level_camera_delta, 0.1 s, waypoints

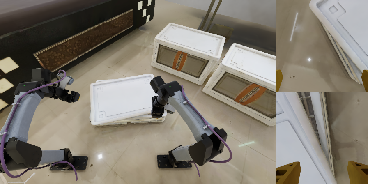R 113 623 353, -15 98 13, -6 12 -99, 54. L -383 583 435, 23 81 54, 93 -1 -38, 93. Camera 831, 2 79 62, 100 -3 0

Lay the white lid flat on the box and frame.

R529488480497506502501 L499501500500501500501
